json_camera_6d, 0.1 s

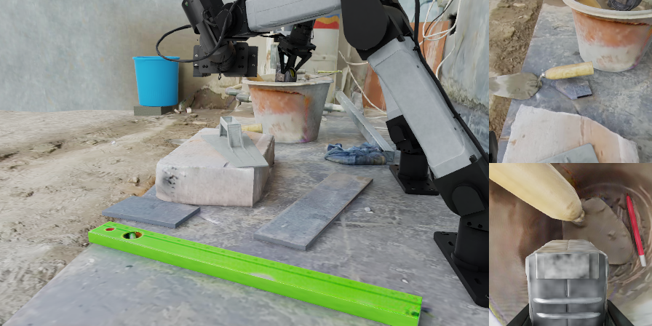R 133 -283 1317, -26 81 52, 79 -13 60, 37. L -34 -213 992, 11 7 99, 99 3 -11, 92. Camera 305, 0 -96 -27
{"right": {"position": [0.133, -0.283, 1.317], "rotation": [-0.553, -0.571, 0.607, 0.791, -0.131, 0.598], "gripper": 0.037}, "left": {"position": [-0.034, -0.213, 0.992], "rotation": [0.037, -0.997, 0.070, 0.993, 0.029, -0.111], "gripper": 0.092}}

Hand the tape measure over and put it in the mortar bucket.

{"right": {"position": [0.147, -0.280, 1.350], "rotation": [-0.579, -0.558, 0.595, 0.798, -0.238, 0.554], "gripper": 0.000}, "left": {"position": [-0.032, -0.186, 0.990], "rotation": [-0.012, -0.985, 0.173, 0.998, -0.023, -0.064], "gripper": 0.092}}
